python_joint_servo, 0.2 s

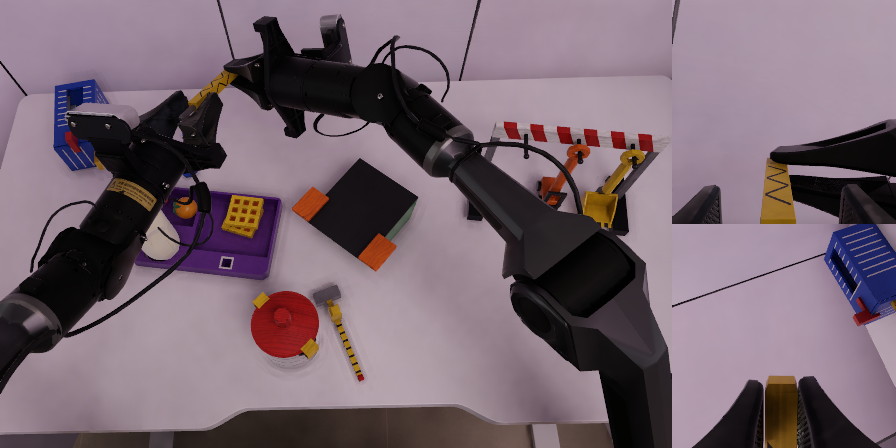R joints 35 129 -119 52 27 46, 480 136 291, 49 80 -35, -41 -15 -90, 12. L joints -14 79 -43 12 -28 -28, 412 179 317, 93 -35 -9, -32 -90 29, 43. Camera -6 7 850, 44 2 -90, -1 -100 -3
right.servo_j([0.610, 2.248, -2.070, 0.900, 0.479, 0.801])
right.gripper.move(0.012)
left.servo_j([-0.249, 1.372, -0.748, 0.213, -0.488, -0.482])
left.gripper.move(0.043)

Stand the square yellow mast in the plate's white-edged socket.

right.servo_j([0.611, 2.232, -2.046, 0.920, 0.459, 0.785])
right.gripper.move(0.000)
left.servo_j([-0.255, 1.403, -0.775, 0.197, -0.489, -0.460])
left.gripper.move(0.042)
